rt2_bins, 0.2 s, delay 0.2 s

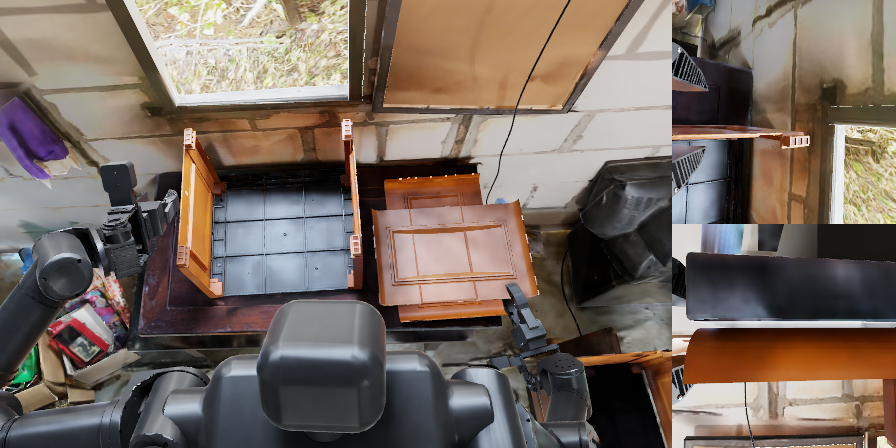R 329 -458 10, 97 25 -1, 1 0 100, 39. L 444 348 366, 72 5 -69, 6 -100 0, 47. Camera -36 -27 1318, 40 1 -92, -2 -100 -2

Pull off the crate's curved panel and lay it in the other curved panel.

0 110 121 129 128 128 128 147 128 128 128 128 128 128 127
